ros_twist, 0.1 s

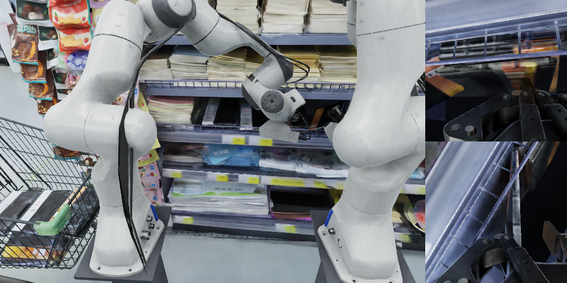R 486 -346 70, 90 23 -38, 23 51 83, 40. L 529 -179 46, 74 -25 -63, 31 95 0, 0. Camera -525 -3 700, 80 9 -59, 8 -100 -5

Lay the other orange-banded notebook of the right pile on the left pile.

right_twist: {linear: {x: 0.000, y: 0.000, z: 0.000}, angular: {x: 0.00, y: 0.00, z: 0.00}}
right_gripper: {position: 0.040}
left_twist: {linear: {x: 0.000, y: 0.000, z: 0.000}, angular: {x: 0.00, y: 0.00, z: 0.00}}
left_gripper: {position: 0.000}
